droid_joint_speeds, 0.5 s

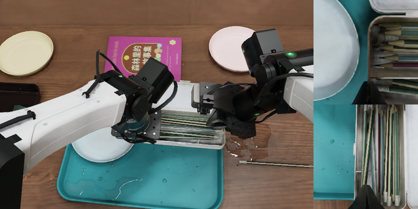R joints 12 93 70 -57 -29 -73, 299 -100 160, 5 50 -86, 100 -4 4, 0. L joints -35 103 70 -47 -8 -31, 312 61 91, 23 1 -97, -6 -100 -3, 2. Camera 1 -14 729, 52 5 -85, 4 -100 -4

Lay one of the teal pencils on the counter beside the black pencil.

[0.00, 0.00, 0.00, 0.00, 0.00, 0.00, 1.00, 0.00, 0.00, 0.00, 0.00, 0.00, 0.00, 1.00]
